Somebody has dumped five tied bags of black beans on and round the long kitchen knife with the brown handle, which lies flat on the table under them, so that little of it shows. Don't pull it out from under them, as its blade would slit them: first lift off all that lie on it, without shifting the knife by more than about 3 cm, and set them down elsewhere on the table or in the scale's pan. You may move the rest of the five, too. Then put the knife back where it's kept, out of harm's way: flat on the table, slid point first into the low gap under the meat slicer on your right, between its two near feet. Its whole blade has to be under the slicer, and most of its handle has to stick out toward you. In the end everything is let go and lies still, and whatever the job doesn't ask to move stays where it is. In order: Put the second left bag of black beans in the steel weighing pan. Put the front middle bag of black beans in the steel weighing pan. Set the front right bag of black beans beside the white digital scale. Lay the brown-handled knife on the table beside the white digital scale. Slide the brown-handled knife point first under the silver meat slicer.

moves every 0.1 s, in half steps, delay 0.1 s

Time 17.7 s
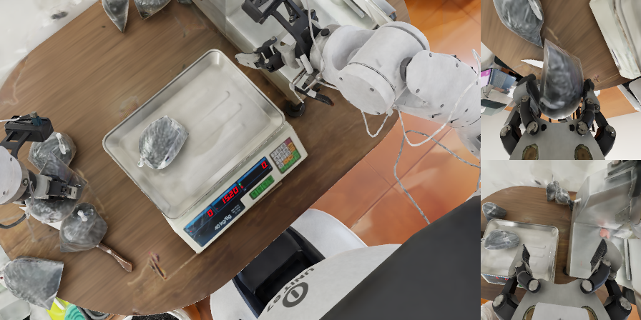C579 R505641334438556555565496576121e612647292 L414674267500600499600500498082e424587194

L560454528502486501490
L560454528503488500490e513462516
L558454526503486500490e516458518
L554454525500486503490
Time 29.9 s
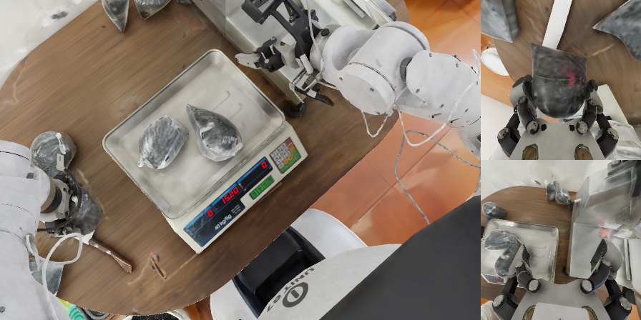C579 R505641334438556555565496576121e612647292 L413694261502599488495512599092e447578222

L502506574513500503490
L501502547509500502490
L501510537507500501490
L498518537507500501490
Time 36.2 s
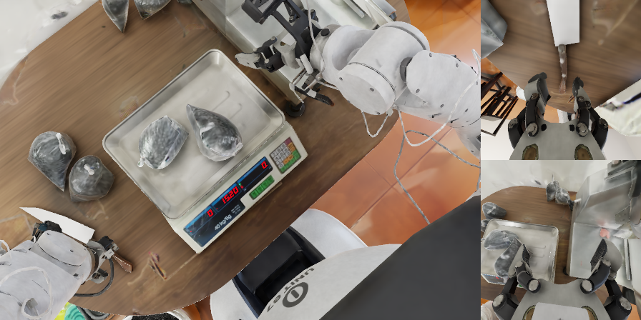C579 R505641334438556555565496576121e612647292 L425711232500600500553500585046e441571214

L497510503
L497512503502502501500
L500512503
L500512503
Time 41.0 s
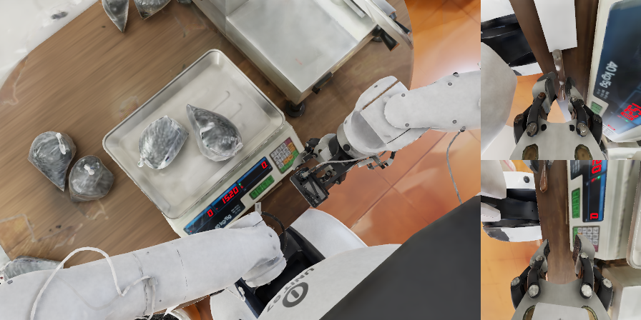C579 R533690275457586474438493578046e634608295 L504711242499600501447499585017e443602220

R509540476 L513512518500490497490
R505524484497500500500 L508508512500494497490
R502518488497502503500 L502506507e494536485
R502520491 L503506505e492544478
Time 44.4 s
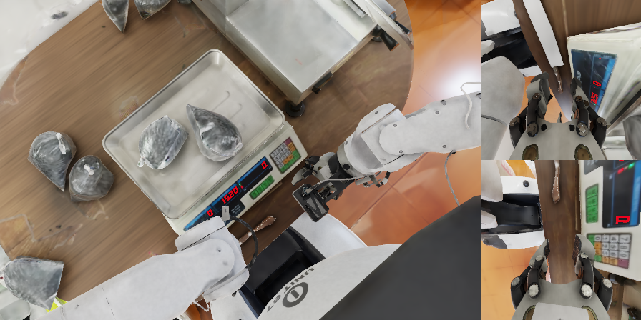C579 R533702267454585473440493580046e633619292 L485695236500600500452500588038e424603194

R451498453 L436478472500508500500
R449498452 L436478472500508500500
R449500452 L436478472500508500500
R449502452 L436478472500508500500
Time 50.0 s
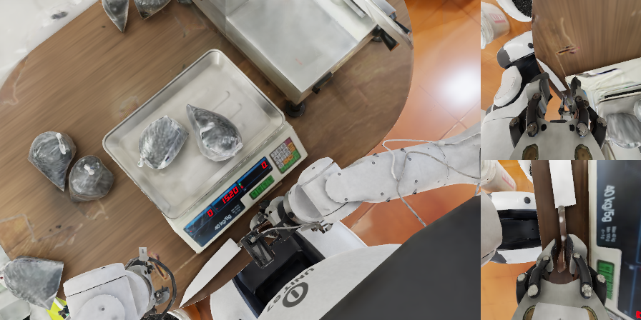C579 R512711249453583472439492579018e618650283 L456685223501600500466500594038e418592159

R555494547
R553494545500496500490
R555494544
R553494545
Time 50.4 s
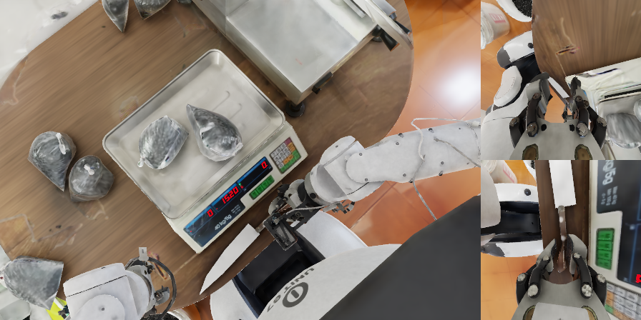C579 R523710258454583470437492577018e627637288 L456685223501600500466500594038e418592159

R555494544500498500490
R556494542
R556496545500498500490
R556498548
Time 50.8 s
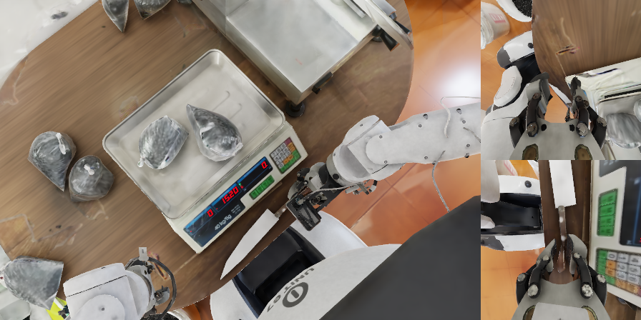C579 R534709266454583469436492576018e633621292 L456685223501600500466500594038e418592159

R556498548
R556498548
R558498546
R558498546
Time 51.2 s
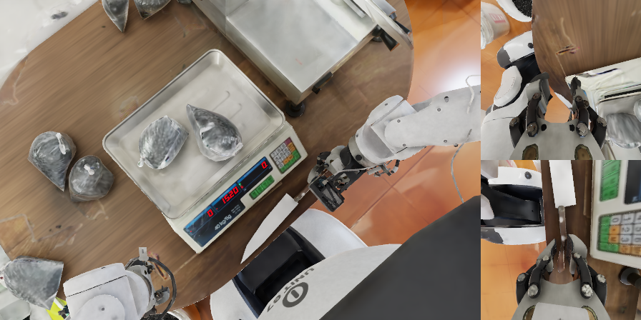C579 R546708276454583469435492576018e634605294 L456685223501600500466500594038e418592159

R559498545
R558500546
R559500545501502498490
R558498546
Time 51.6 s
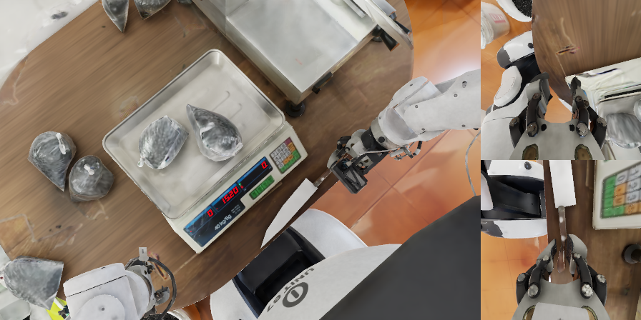C579 R557708284454583469436492576018e633593295 L456685223501600500466500594038e418592159

R557498543501504498490
R556498545503506500490
R559498542500506500490
R560498543500506500490
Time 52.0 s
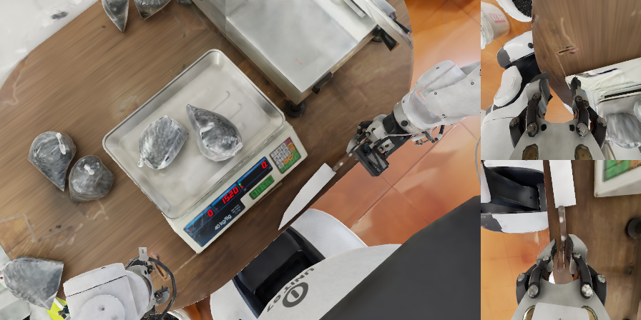C579 R569707293453583471438492578018e632586295 L456685223501600500466500594038e418592159

R559500545501508498490
R560500543501510498490
R559498542500510500490
R560498540500512500490
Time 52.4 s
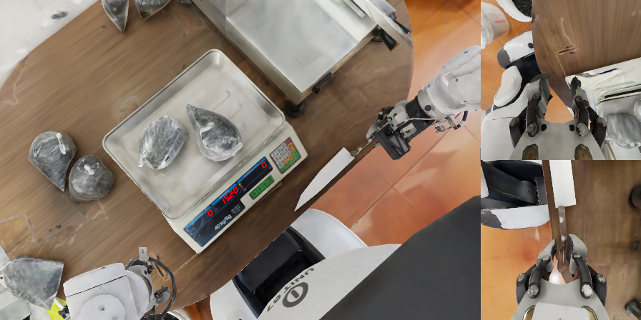C579 R581707301451583474443492582018e631582295 L456685223501600500466500594038e418592159

R560498540500514500490
R561500539500516500490
R561500539502520501490
R562500537500524500490
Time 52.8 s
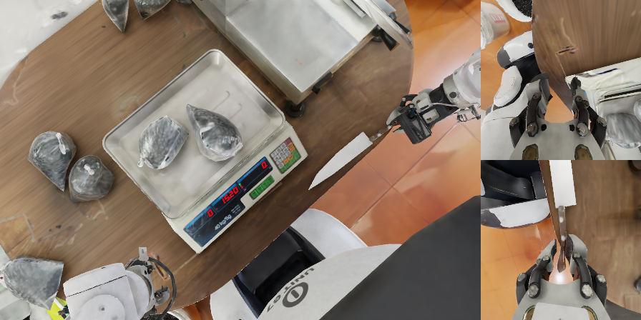C579 R593707309448583480453492588018e631581294 L456685223501600500466500594038e418592159

R561500533501528498490
R557500531501530498490
R551500520500532500490
R544500515502536501490
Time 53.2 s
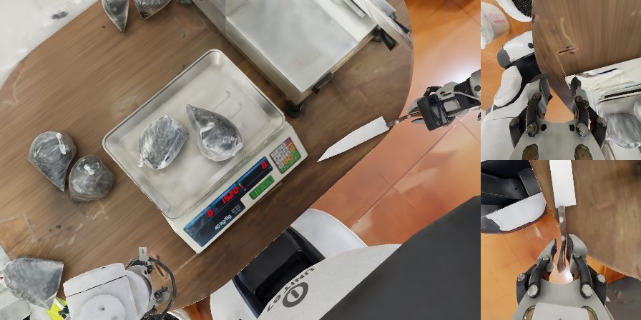C579 R604707315446584491473492596018e631580294 L456685223501600500466500594038e418592159

R533502503500538500490
R525504497500538500490
R514504488499538502490
R509504482499538502490
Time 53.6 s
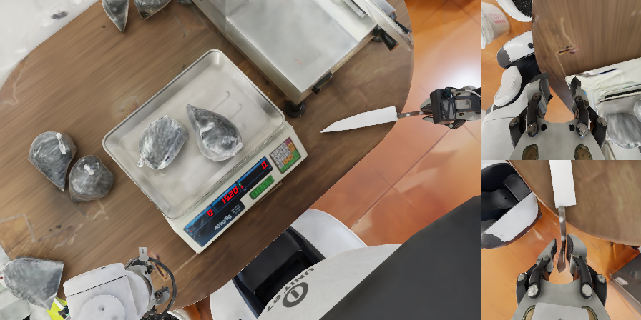C579 R610708315446584507500492600018e632579293 L456685223501600500466500594038e418592159

R502504478499538502490
R497504475499538502490
R491504470500538500490
R488504467500538500490
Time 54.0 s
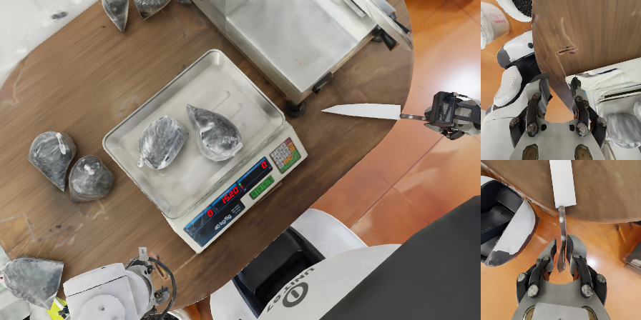C579 R611709311450584522528491596018e632578292 L456685223501600500466500594038e418592159

R482504462500540503490
R480506461500540503490
R475508457497536503490
R474506462497530503490
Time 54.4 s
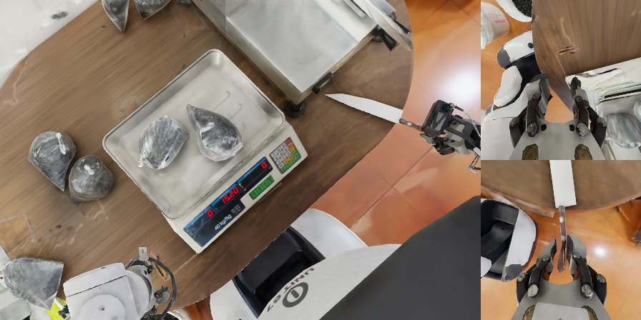C579 R608711303459584536555491583018e633579291 L456685223501600500466500594038e418592159

R477502471500524503490
R480502477500520503490
R482502481500516503490
R484502485500512503490
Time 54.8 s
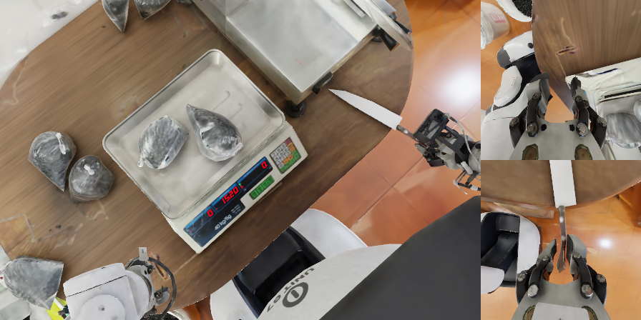C579 R606711299464584541565491575018e634581291 L456685223501600500466500594038e418592159

R484500487500510503490
R488500490500510503490
R488500490499510502490
R488502490500510500490
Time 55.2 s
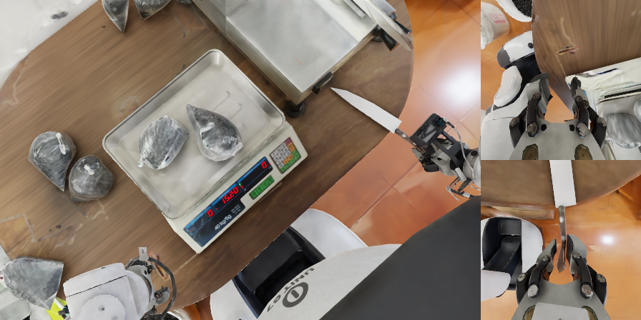C579 R604712296467584543571492570018e635583291 L456685223501600500466500594038e418592159

R488500493502506501490
R491500495
R494500501
R494500501
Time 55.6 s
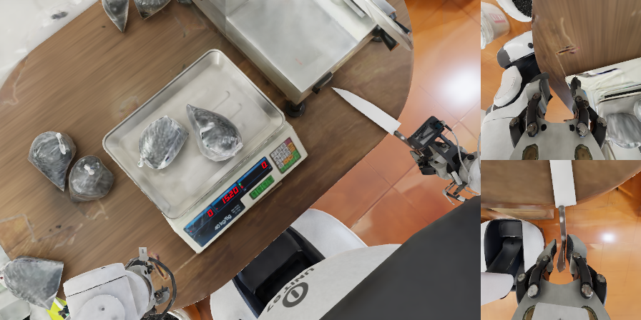C579 R603712295468584544572492569018e635584291 L456685223501600500466500594038e418592159

R496498502
R496498502
R496498502
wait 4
R481498521
R463496540
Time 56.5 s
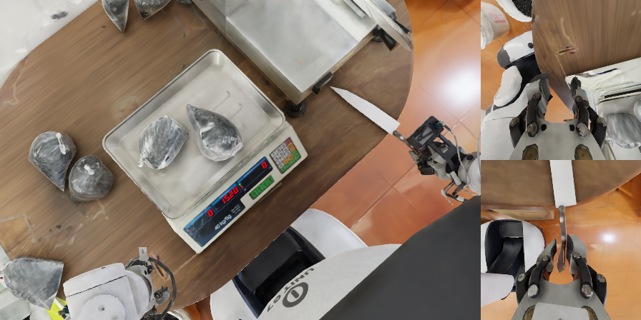C579 R602712296468584544572492569018e636584290 L456685223501600500466500594038e418592159

R449494554
R446494554
R443496555
R445498553
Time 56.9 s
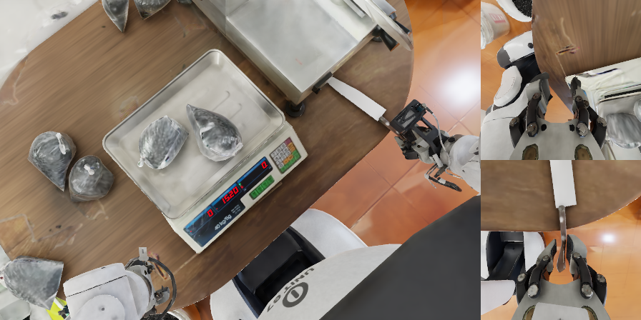C579 R592711306468584544572492569018e636584290 L456685223501600500466500594038e418592159

R443500552
R443500555
R443498555
R445498556
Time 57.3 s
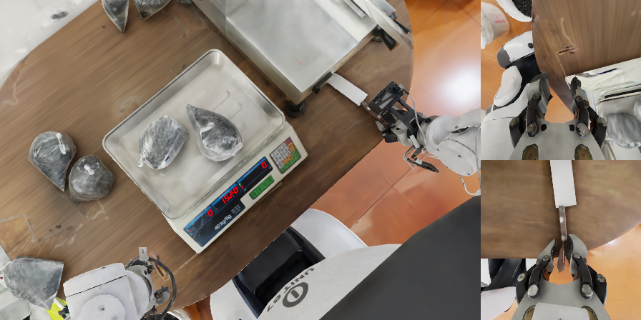C579 R580712317468584544572492569018e637588291 L456685223501600500466500594038e418592159

R445500556
R445500556
R447498550
R455498543
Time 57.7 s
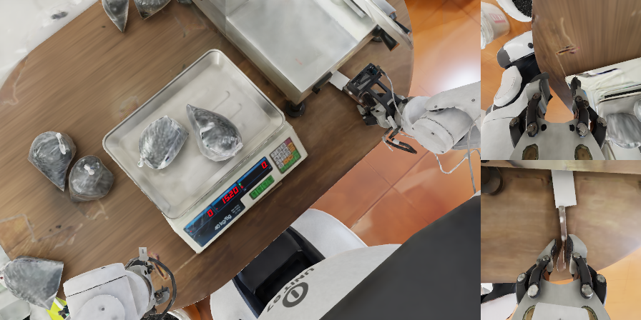C579 R571712326468584544572492569018e637593292 L456685223501600500466500594038e418592159

R464498535
R480500522
R483500517
R483504517
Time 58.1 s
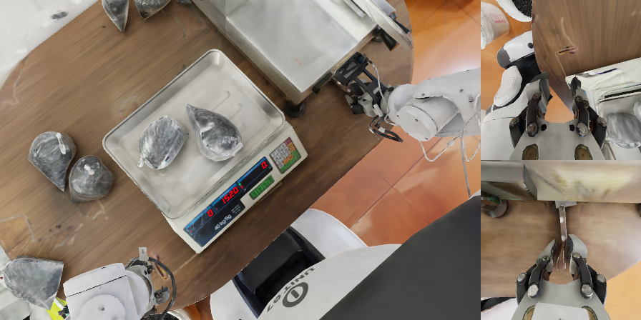C579 R566712331468584544572492569018e636598293 L456685223501600500466500594038e418592159

R482502519
R486502517
R489502514
R490500512
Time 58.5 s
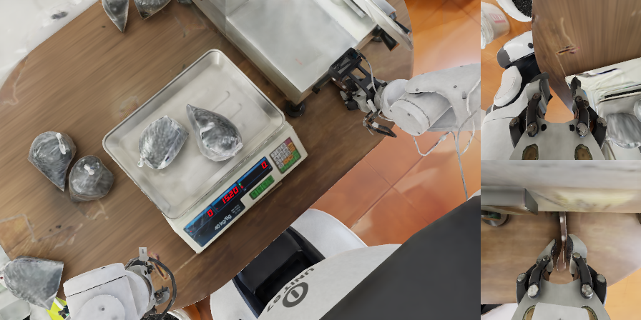C579 R563712334467584544572492569018e636601293 L456685223501600500466500594038e418592159

R491500511
R490502512
R490502510
R495500506
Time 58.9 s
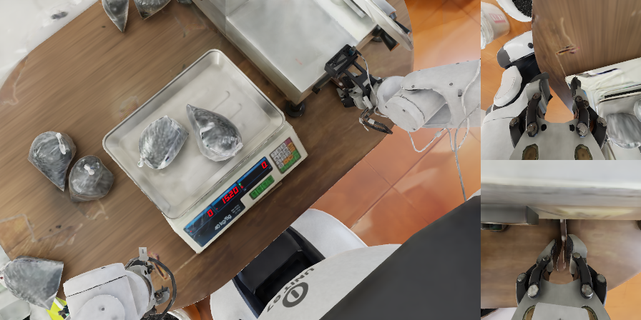C579 R561712335467583544572492569018e636602293 L456685223501600500466500594038e418592159

hold
hold
hold
R500500503500500500525
R500500500500500500525
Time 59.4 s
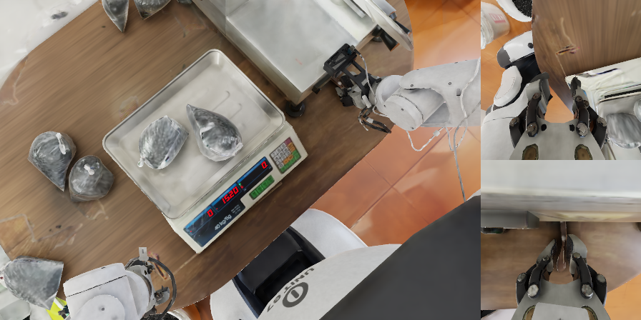C579 R561712336467583545572492568029e636603293 L456685223501600500466500594038e418592159

R500502500499500502521
R501502498499500502505
hold
hold
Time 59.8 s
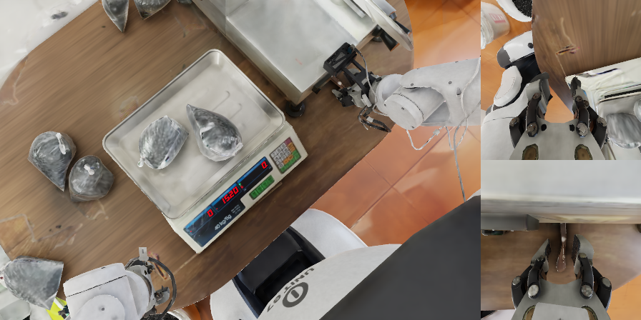C579 R561712336467583544572492569041e636602293 L456685223501600500466500594038e418592159

hold
R511490486
R524478473
R532472464
R534472463
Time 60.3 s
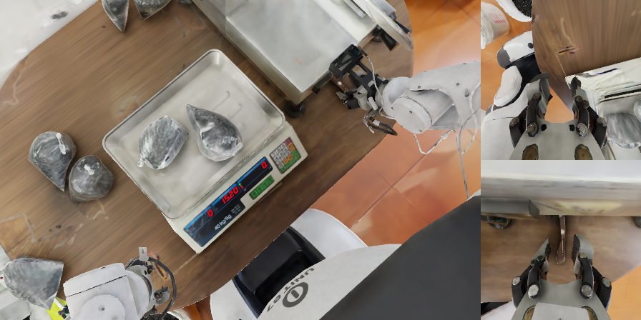C579 R565709332467583545573492568041e636596292 L456685223501600500466500594038e418592159

R533472462
R533472462
R533470462
R534470463
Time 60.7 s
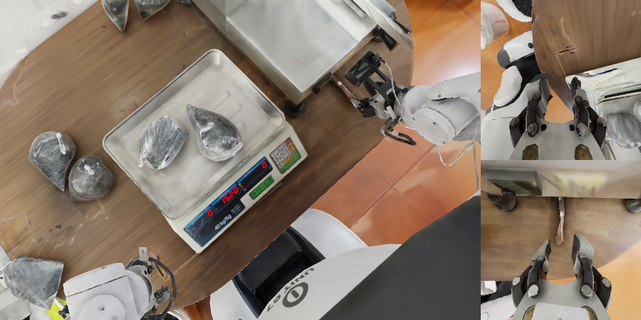C579 R571702325466583545573493568041e637585289 L456685223501600500466500594038e418592159

R522484476
R509496489
hold
hold
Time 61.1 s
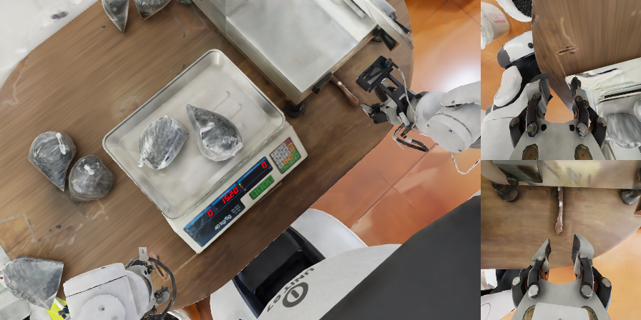C579 R574700323467583544572492568041e637580288 L456685223501600500466500594038e418592159

hold
hold
hold
hold
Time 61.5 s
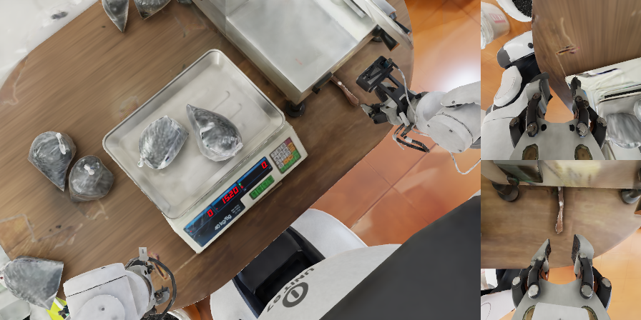C579 R574700322467583544572493569041e637580288 L456685223501600500466500594038e418592159

hold
hold
hold
hold
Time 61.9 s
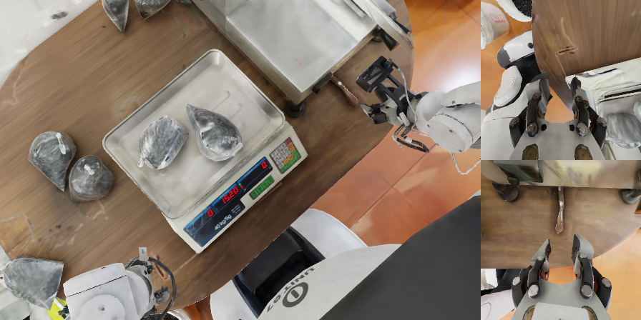C579 R574700322467583544572493569041e637580288 L456685223501600500466500594038e418592159

hold
hold
hold
hold
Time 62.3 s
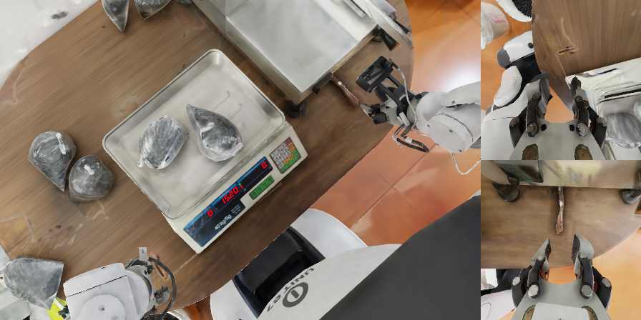C579 R574700322467583544572493569041e637580288 L456685223501600500466500594038e418592159

done
